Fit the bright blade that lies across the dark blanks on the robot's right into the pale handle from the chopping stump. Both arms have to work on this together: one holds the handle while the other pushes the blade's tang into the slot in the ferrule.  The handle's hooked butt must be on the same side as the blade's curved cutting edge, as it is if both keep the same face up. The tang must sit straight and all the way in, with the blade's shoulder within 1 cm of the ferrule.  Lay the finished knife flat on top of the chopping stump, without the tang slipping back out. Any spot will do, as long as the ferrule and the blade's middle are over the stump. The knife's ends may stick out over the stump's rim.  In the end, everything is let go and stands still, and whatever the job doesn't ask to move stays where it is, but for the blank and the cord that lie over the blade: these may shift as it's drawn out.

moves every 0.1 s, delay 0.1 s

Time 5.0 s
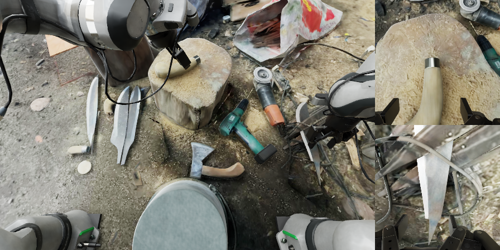C565 R621661303500595468600499498066e601511244 L495617366532592522555501417089e418515255

R505502502 L509496503
R505502502 L509496503
R504501502 L508496503
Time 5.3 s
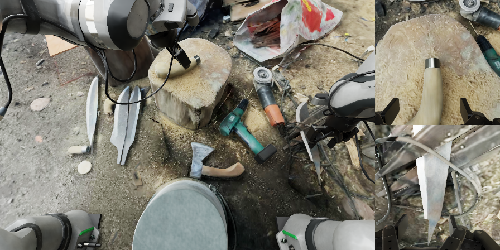C565 R621661303501595468600498498066e601511244 L495617366532592522555501417089e418515255

R502501502 L508496503
R501500502 L507497503
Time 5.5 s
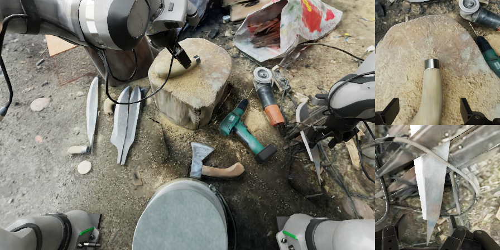C565 R622662303502595468600497498066e601512244 L496616366533592522555500416089e418515255

L506498503
L506499503
